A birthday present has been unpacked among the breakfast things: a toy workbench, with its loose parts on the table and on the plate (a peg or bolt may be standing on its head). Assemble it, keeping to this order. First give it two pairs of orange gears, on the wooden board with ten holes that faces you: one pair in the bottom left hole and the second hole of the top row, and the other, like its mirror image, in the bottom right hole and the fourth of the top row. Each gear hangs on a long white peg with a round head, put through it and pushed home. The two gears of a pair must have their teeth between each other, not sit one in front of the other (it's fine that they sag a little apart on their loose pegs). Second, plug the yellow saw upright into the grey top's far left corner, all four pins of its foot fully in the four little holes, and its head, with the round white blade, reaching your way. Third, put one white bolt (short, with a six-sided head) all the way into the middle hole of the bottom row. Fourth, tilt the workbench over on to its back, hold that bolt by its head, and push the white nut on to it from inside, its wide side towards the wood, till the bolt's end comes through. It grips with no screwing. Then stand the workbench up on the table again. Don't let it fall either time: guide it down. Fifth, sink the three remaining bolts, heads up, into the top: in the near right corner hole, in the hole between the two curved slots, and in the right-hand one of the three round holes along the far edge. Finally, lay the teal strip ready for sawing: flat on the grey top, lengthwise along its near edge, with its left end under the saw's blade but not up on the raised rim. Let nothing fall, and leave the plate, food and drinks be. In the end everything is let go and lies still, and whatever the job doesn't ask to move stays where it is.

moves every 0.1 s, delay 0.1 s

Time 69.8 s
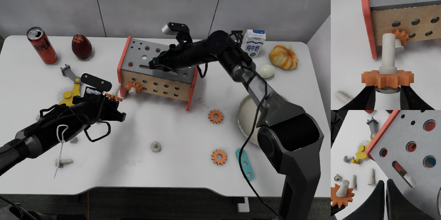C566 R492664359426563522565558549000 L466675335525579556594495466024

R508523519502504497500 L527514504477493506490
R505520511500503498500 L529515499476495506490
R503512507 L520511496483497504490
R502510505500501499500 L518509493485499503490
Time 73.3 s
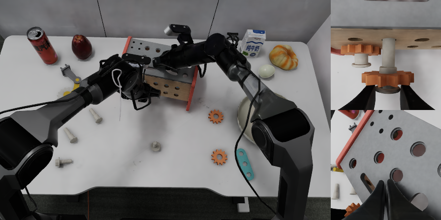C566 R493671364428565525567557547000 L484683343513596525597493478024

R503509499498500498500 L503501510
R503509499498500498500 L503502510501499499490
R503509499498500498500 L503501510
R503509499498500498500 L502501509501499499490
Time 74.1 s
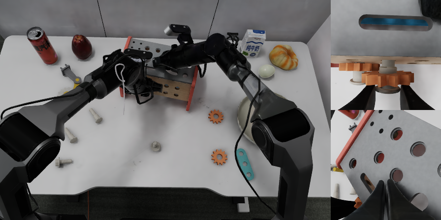C566 R493671364428565525567557547000 L486684349514595526598491480024

R503509499498500498500 L500501505
R503509499498500498500 L499501502
R503509499498500498500 L499501502
R503509499498500498500 L499501502
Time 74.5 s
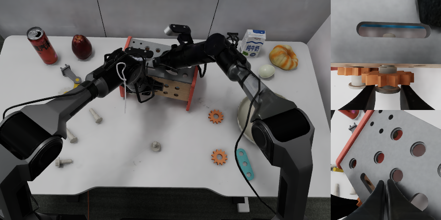C566 R493671364428565525567557547000 L486684349514595526598491480024

R503509499498500498500 L499501502
R503509499498500498500 L499501502
R503509499498500498500
R503509499497500498500
R503509499498500498500
R503509498498500498500
R503509498498500498500
R504510498498500498500
R503509498498500498500 L500500501501500500514
R503509498498500498500 L500500501501500500510
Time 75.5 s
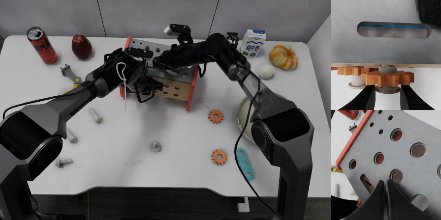C566 R492671364428564525567557547000 L486684349514595526598491481025

R504510498498500498500 L500500501501500500507
R504510498498500498500
R503509498498500498500 L501499497
R504509498498500498500 L501499497
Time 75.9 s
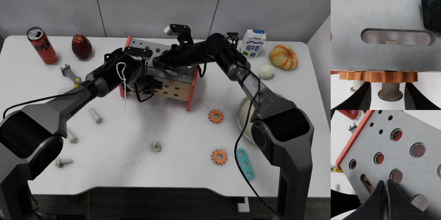C566 R492671364428564525567557547000 L486684351514595528598492481033

R504510498498500498500 L501500497
R503510498498500498500 L500499497
R504509498498500498500 L500500499
R504509498498500498500 L501500502
R503509498498500498500 L501499504
R503510498498500498500 L501500506500499499500
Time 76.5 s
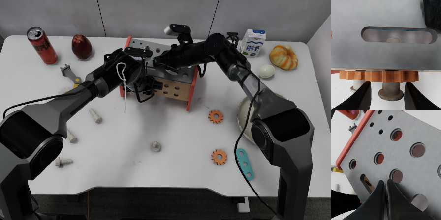C566 R492671364428564525567557547000 L486685351513595528598492481033

R504509498498500498500 L502500505
R503510498498500498500 L502499504
R501499499500499499500 L501498502
R499487500503499500500 L501498500501500500500
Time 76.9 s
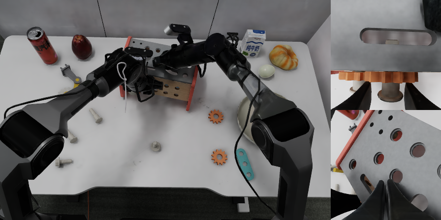C566 R492671364428565525567557547000 L486685351513595527598492481033

R500474495505501501500 L499494492500501500500
R501462489507502502500 L497489485
R501460489507502502500 L497488485
R504458479508506502500 L495490482501499500500
R507461469508508501500 L491494479500496501500
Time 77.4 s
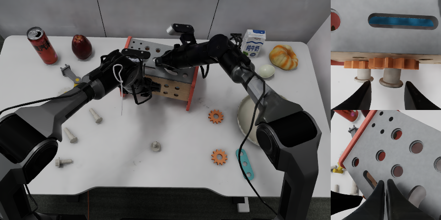C566 R495667361430564530570554546000 L484683347513595527598492482033

R510463461508511500500 L488495476500494501500
R506467470507508501500 L492495484501495500500
R511475472507508501500 L491498488502493500500
R516484471507509499500 L489502490502490501500
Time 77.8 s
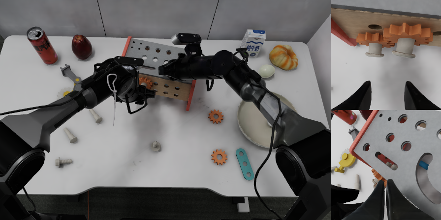C566 R498662351435565540576551541000 L479682340509596527599493489033

R522489466508510498500 L485504489502487502500
R515486474507508499500 L489503492502490501500
R516490476507507499540 L490502495503489500500
R519495476508506498540 L490503496504488500500
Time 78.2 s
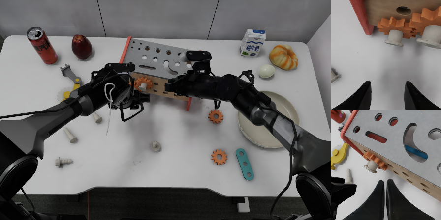C566 R505665342443566549582545535011 L474684337503596528600496502033

R523501472508506497540 L488504496505486500500
R516496479507505499540 L491502497504490500500
R516497481507504499527 L491503498505490499511
R518500479507504498512 L490503499505489499511
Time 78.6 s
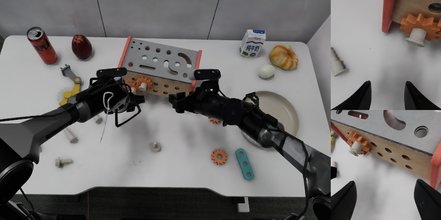C566 R512670333450568554587539531071 L469686336498595532599497516038

R522505476508504497500 L488505499506487499506
R515501482507503498500 L492503500505490499500
R515501483507503498500 L491504500505490498500
R517503481507502498500 L490505500505489498500
